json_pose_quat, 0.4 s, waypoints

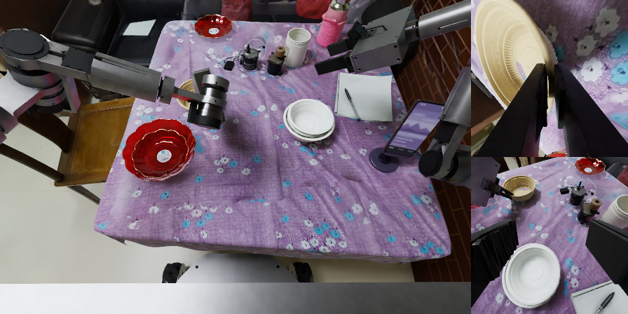R 655 -229 222, 39 64 -66, 85 -53 -2, 72. L 646 99 47, 51 20 -84, -78 -30 -55, 7. Base. Head 0 62. Camera 174 2 602, 47 0 -88, 0 -100 -1
{"right": {"position": [0.655, -0.229, 0.222], "rotation": [0.208, -0.800, -0.436, -0.355], "gripper": 0.072}, "left": {"position": [0.646, 0.099, 0.047], "rotation": [0.237, -0.789, 0.544, -0.161], "gripper": 0.007}, "base": [0.000, 0.000, 0.000], "head": [0.006, 1.081]}

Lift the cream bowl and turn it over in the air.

{"right": {"position": [0.655, -0.229, 0.221], "rotation": [0.208, -0.801, -0.435, -0.355]}, "left": {"position": [0.641, 0.099, 0.082], "rotation": [0.234, -0.792, 0.540, -0.159], "gripper": 0.000}, "head": [0.005, 1.075]}
